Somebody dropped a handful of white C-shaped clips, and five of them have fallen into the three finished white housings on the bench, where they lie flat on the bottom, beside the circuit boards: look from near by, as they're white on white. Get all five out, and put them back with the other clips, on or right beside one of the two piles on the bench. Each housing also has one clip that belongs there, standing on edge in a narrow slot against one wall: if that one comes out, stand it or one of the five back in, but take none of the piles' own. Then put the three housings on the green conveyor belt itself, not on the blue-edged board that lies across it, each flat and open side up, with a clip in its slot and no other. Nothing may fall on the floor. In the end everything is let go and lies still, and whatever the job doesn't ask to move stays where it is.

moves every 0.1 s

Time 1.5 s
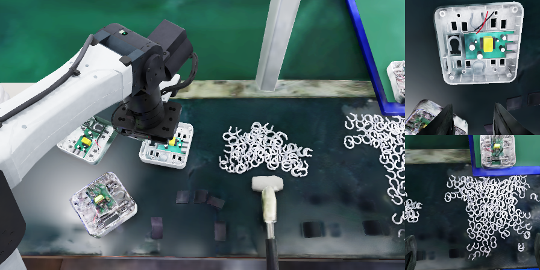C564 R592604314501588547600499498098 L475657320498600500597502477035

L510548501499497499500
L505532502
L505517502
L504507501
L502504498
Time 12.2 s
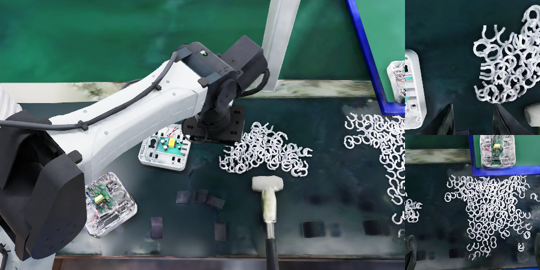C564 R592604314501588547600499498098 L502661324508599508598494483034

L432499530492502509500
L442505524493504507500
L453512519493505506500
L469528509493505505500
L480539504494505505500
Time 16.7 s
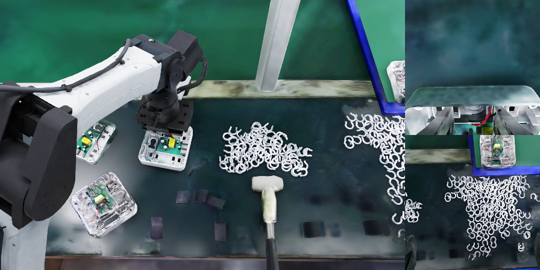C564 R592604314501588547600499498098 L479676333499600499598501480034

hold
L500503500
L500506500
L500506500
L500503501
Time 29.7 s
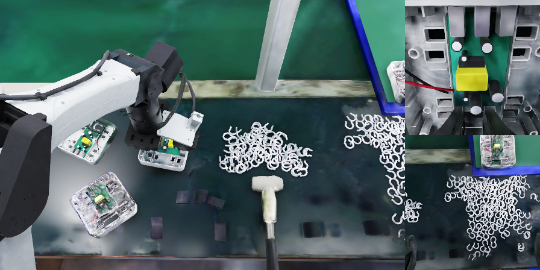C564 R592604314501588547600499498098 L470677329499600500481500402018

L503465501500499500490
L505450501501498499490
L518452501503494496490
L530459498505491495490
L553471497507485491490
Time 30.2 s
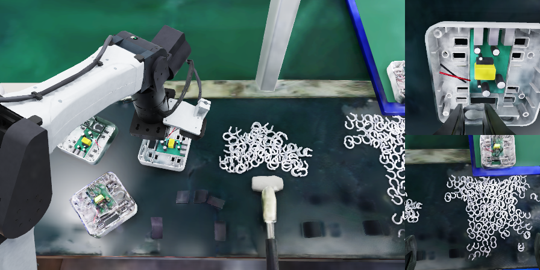C564 R592604314501588547600499498098 L473669330500600501484501401018

L570479498510479487490
L580485503511475484490
L583492507510472481490
L572500511508474482490
L562503512507476483490
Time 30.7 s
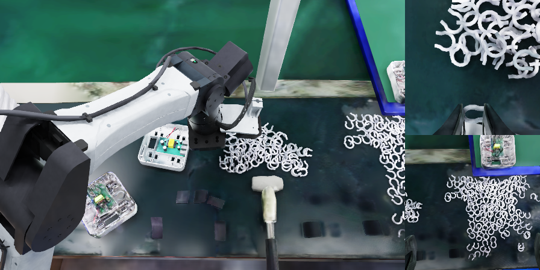C564 R592604314501588547600499498098 L502670328511599512508512401018

L542505512506481486490
L530505512506486488490
L519498511505490491490
L512495508504494493490
L509493506503496495490
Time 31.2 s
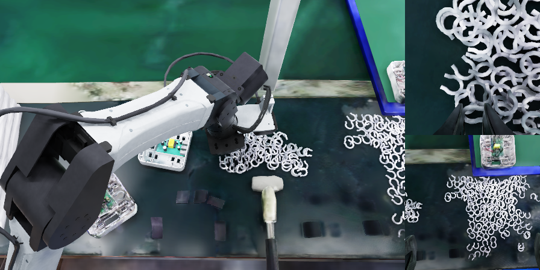C564 R592604314501588547600499498098 L510675330517597518521514403018

L507492504503497496490
L506491503502498497490
L505492502502498497490
L505492502502499498490
L504492502
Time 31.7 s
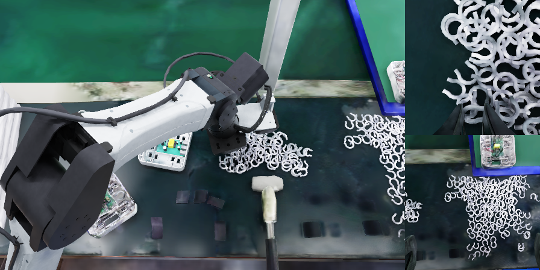C564 R592604314501588547600499498098 L511675330518596519523515404018

L503493501
L502493502
L502493502
L501493502
L501493502
L502493502
L502493502
L501493502
L501494501
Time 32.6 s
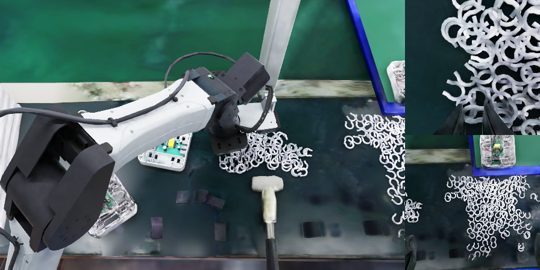C564 R592604314501588547600499498098 L511674330519596519524515404018

L501495501
L500497501
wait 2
L499502499
hold
L499502499
L499502499
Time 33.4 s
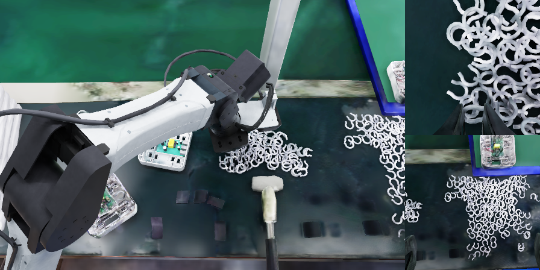C564 R592604314501588547600499498098 L512673331520596520524516404018

L499501499499500500514
L499501499499500500511
L499501499499500500508
hold
hold
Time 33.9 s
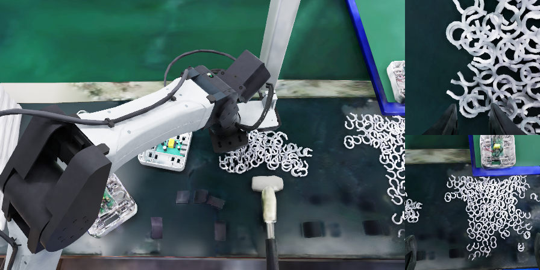C564 R592604314501588547600499498098 L511673331519596520524515404028

hold
L499492500500500500506
L499483500500500500506
L490473495500499500500
L483464492500498500500
L464470481497495501500
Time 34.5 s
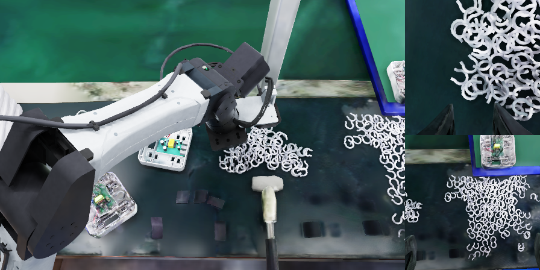C564 R592604314501588547600499498098 L510664329520596521524516404034

L446484472493491503500
L428501463488487507500
L423508460486483508500
L424508459485481508500
L424505457486480508500
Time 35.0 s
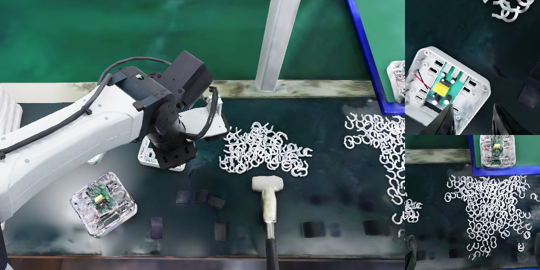C564 R592604314501588547600499498098 L485661317511598514537509407034

L427504458487481508500
L428504457487482508500
L438511462489485507500
L446517467490488506500
L464528476492492505500
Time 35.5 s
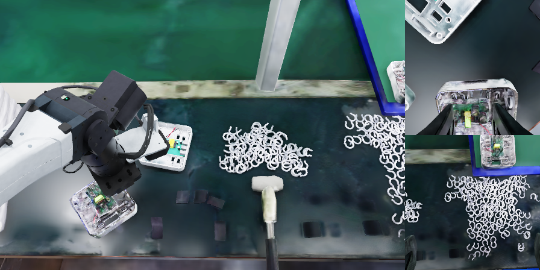C564 R592604314501588547600499498098 L458661302502600504557502418034

L477535484494495504500
L490528491496498503500
L495518497498499502500
L498510501
L497510500
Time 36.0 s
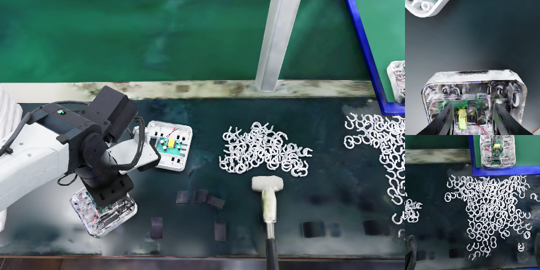C564 R592604314501588547600499498098 L455667300501600502559501419034

L496510498497499502500
L496510497496499502500
L496509496496499502500
L496506496497499501500
L498503497
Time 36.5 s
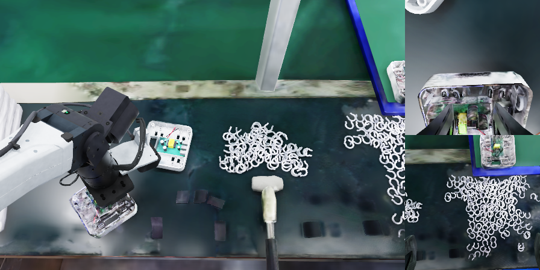C564 R592604314501588547600499498098 L454669299499600500559500420034

hold
hold
hold
L502505500500499500500
L504510500500498500500
L503514500
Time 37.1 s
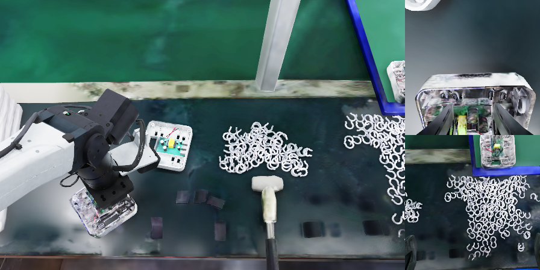C564 R592604314501588547600499498098 L454671299499600499560500420034

L503515501
L502514501
L501512502
L501509501
L501506500
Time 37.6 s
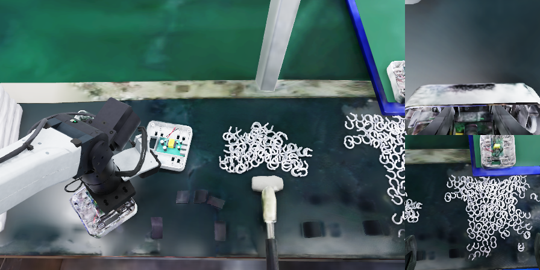C564 R592604314501588547600499498098 L454676299499600499561500421034

L502503500
L502501500
hold
hold
hold
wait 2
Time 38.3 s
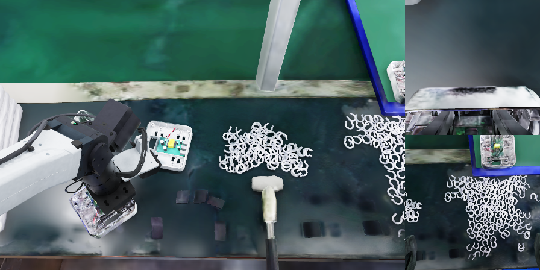C564 R592604314501588547600499498098 L454676299499600499561500421034

hold
L500504500
L500507500
L500507500
L500505500
L500504499
